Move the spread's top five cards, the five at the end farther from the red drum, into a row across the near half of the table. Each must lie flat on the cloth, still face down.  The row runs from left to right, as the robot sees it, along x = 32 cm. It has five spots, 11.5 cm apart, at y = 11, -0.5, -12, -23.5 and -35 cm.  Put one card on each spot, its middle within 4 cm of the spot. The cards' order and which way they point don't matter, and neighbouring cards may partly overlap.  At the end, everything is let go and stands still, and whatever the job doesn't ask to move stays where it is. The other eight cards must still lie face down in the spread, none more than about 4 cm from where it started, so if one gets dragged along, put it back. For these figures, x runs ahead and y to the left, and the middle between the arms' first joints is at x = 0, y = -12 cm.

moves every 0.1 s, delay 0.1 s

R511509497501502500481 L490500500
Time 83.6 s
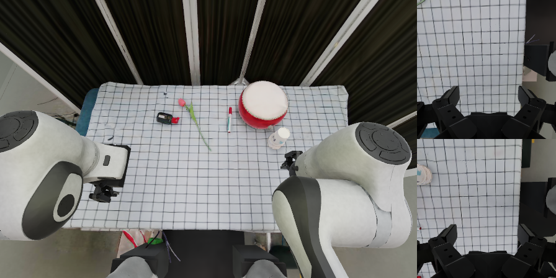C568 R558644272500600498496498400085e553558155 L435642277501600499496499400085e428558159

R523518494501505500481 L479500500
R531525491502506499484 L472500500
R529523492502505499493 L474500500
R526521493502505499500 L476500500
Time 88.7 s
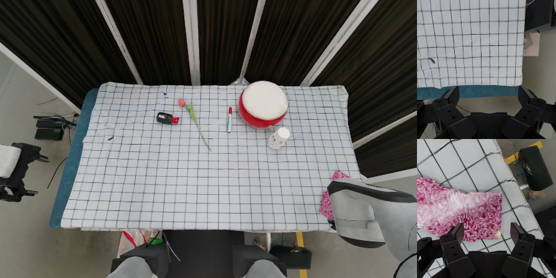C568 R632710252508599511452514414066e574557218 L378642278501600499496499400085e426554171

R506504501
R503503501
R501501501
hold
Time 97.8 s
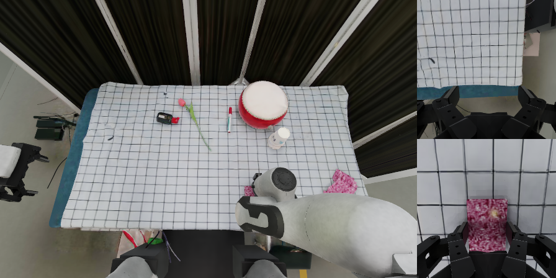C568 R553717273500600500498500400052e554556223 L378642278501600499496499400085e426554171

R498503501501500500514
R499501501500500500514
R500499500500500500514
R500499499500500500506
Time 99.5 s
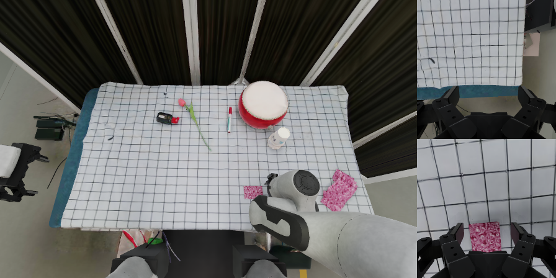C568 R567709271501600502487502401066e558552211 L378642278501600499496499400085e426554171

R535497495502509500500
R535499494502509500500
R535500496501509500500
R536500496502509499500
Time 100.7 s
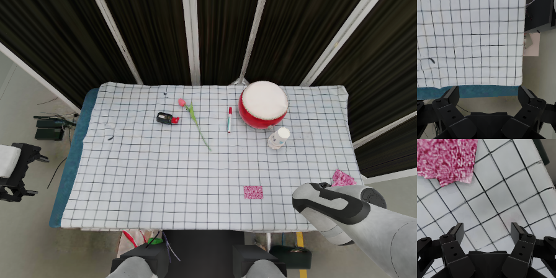C568 R611708265505600509447510416066e568554213 L378642278501600499496499400085e426554171

R536505496502509500500
R535506497502509500500
R519504499500505500500
R516504499500502500500
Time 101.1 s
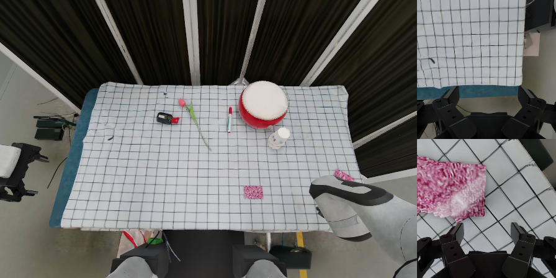C568 R625710262507599510436512424066e573556218 L378642278501600499496499400085e426554171

R517505499500502500500
R523506497501502500500
R519506497500502500500
R511504500
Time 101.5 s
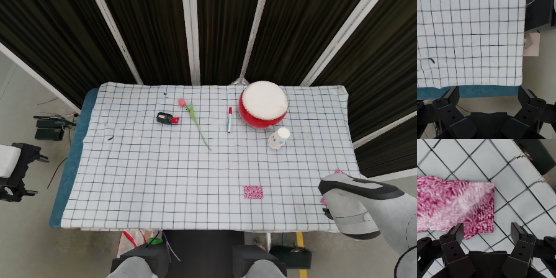C568 R632711261507599511434513426066e576558220 L378642278501600499496499400085e426554171

R509503501500501500500
R509503499
R508503499
R506503500
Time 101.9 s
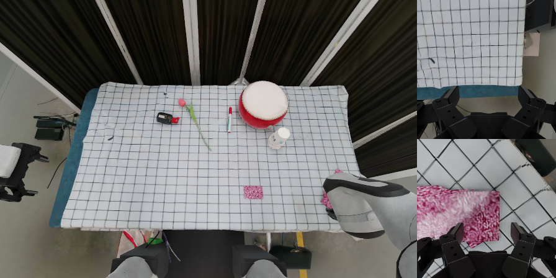C568 R636712261508599511433513427066e578559221 L378642278501600499496499400085e426554171

R507504501
R508504499
R505503500
R502502500
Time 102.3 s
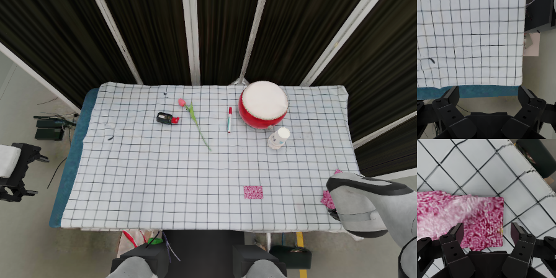C568 R638713260508599511433513427066e580560222 L378642278501600499496499400085e426554171

hold
hold
hold
R501504501501500500500
R501506502502500499500
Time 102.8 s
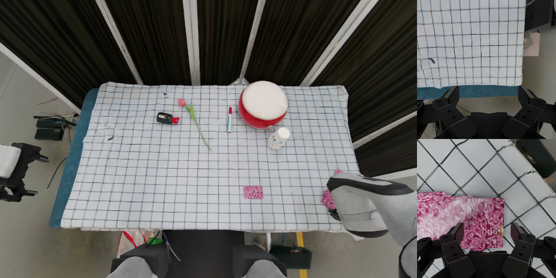C568 R638713260508599511433513427066e581560222 L378642278501600499496499400085e426554171

R502508501502500497500
R501508501502500497500
R500508502
R501505501
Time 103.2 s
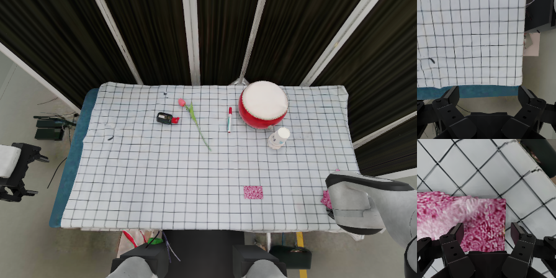C568 R639716261510599513433517427066e584562223 L378642278501600499496499400085e426554171

R502501501
hold
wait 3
R501500500501500499494
R502500501501500499494
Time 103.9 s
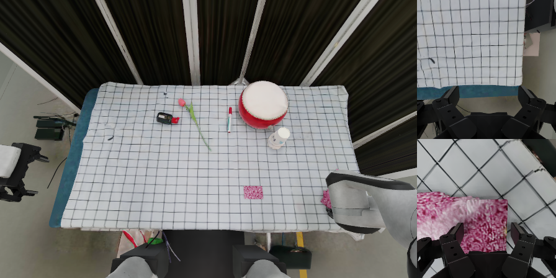C568 R639717261511598514433518427066e586563223 L378642278501600499496499400085e426554171

R502500501500500500480
R501501502500500500483
R500499503500500500486
R499497500500500500492
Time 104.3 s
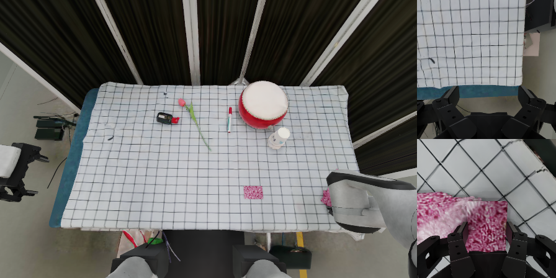C568 R640716262511598515434518428052e585563223 L378642278501600499496499400085e426554171

R498487499500500500492
R495478501500500500492
R481481502500494500490
R469491501499489501490
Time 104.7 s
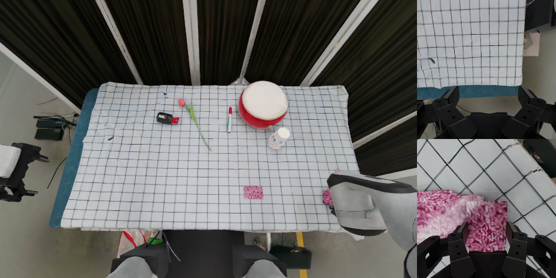C568 R638711262511598515435519426052e580560221 L378642278501600499496499400085e426554171

R468499498499489501490
R484497499500494500490
R488497501501495499490
R486499501500494499490
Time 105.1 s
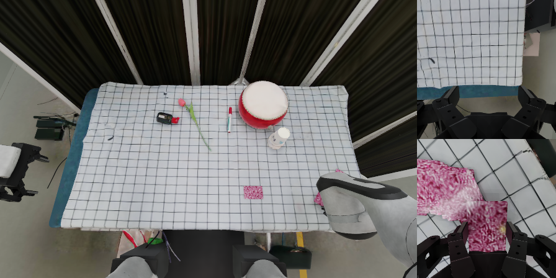C568 R628709262508598516445518419052e575556217 L378642278501600499496499400085e426554171

R483499502500495500490
R487497502500496500490
R492498501501496500490
R492499500500497500490
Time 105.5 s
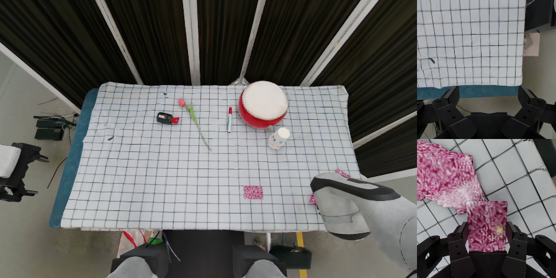C568 R622708263508598516451518415052e573556216 L378642278501600499496499400085e426554171

R492499500500498500490
R493498501500497500490
R493499501500497500490
R494500501
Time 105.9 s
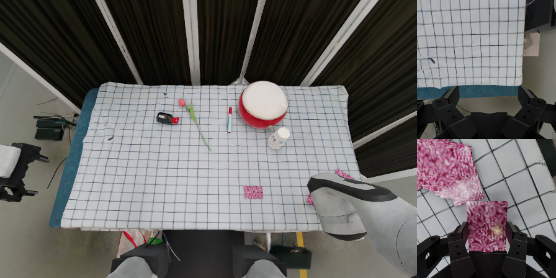C568 R619708263507598516455518413052e572555215 L378642278501600499496499400085e426554171

R496500500
hold
hold
hold
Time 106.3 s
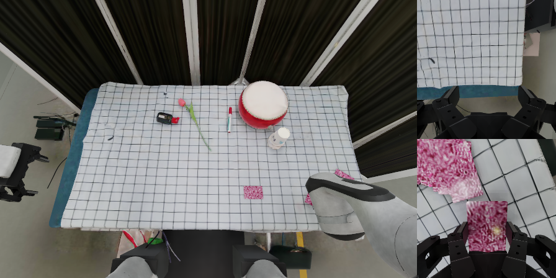C568 R618708263507598516455518412052e571555215 L378642278501600499496499400085e426554171

hold
R485500502500497500490
R470500503499495500490
R461499504498494500490
R464499504497495500490
R467500503497495500490
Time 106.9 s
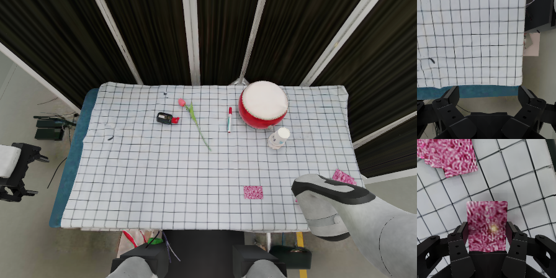C568 R606708265505599515462516409052e567554214 L378642278501600499496499400085e426554171

R467500502498495500490
R465499503498495500490
R464499503498495500490
R465500503498495500490
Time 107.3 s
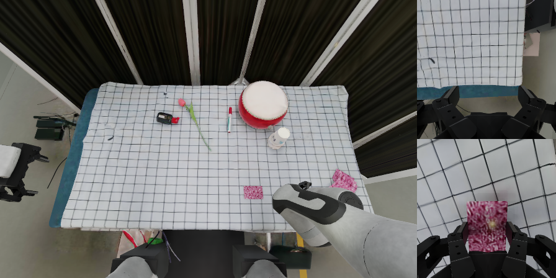C568 R591708267504599512469513406052e562553211 L378642278501600499496499400085e426554171

R465501503498495500490
R465500504497495501490
R465501503497495501490
R466500503498495500490
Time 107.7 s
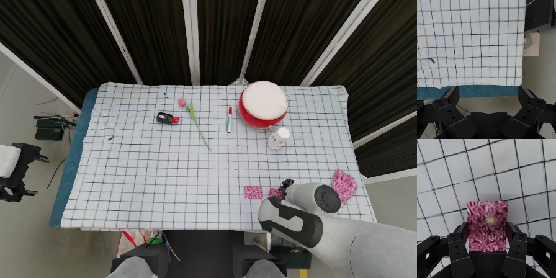C568 R576708268502600509477509403052e559552210 L378642278501600499496499400085e426554171

R464501504498495500490
R464501502497495500490
R466500504497495500490
R465500505498495500490
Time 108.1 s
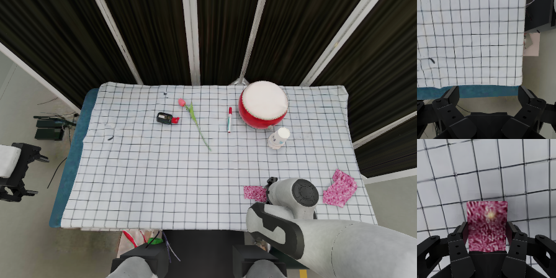C568 R562709269501600506485506401052e555552210 L378642278501600499496499400085e426554171

R465501504498495500490
R465503503497495501490
R465504504497495501490
R465503505497495501490
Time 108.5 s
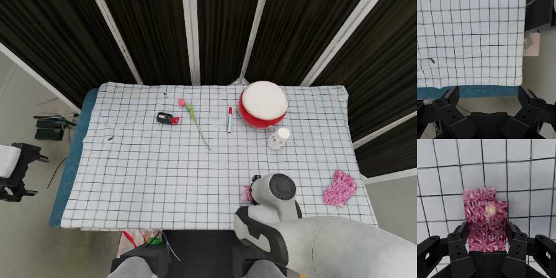C568 R547709271501600503493503400052e553552211 L378642278501600499496499400085e426554171

R464505504498497500490
R467506504498498500490
R472506503
R480504503499499500490
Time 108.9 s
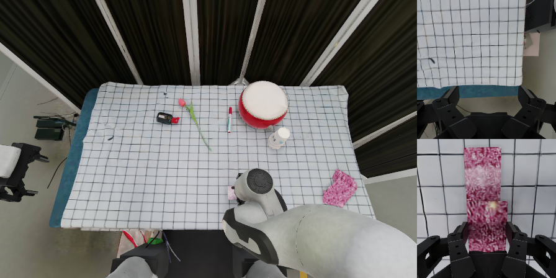C568 R533711272500600501498501400052e552554216 L378642278501600499496499400085e426554171

R485505502
R488507502
R490508502
R493507503
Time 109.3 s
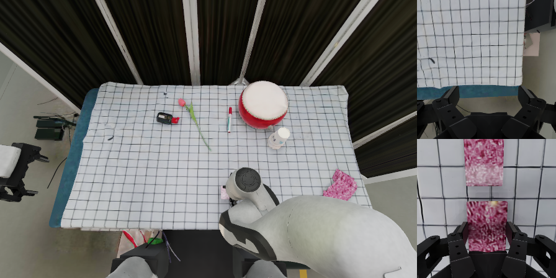C568 R527713273500600500499500400052e551555220 L378642278501600499496499400085e426554171

R495507501
R497508501
R497507501
R497506502
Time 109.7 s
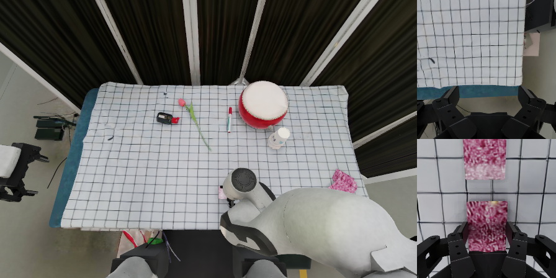C568 R525716273500600500499500400052e551557225 L378642278501600499496499400085e426554171

R498506501
R499504501500500500514
R500502501500500500514
R500500501500500500514
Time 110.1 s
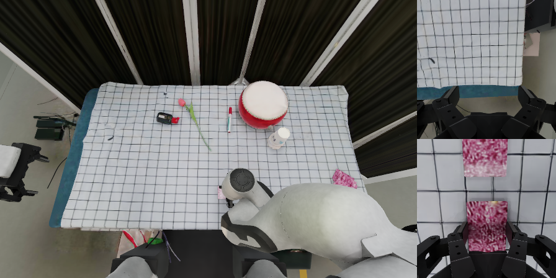C568 R524717273500600500499500400056e551558227 L378642278501600499496499400085e426554171

R500500501500500500506
hold
hold
R502494500
R504487500
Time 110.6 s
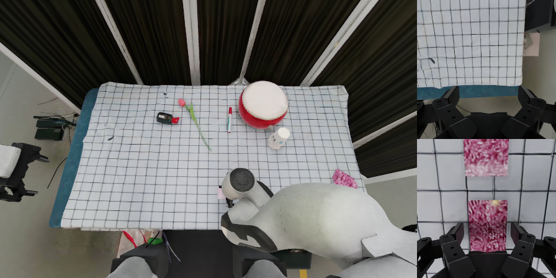C568 R524717274500600500499500400066e551558226 L378642278501600499496499400085e426554171

R515481498
R525480497
R533487496501501500500
R535493497501502499500
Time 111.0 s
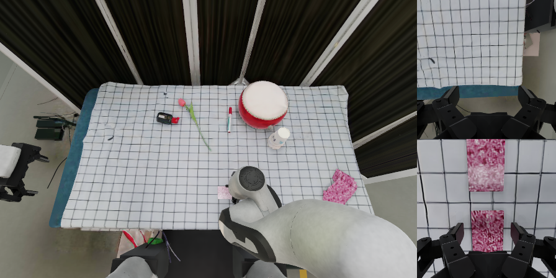C568 R531710273500600501498501400066e551554217 L378642278501600499496499400085e426554171

R534497496501502499500
R535497498502502499500
R536497498503502500500
R535499496
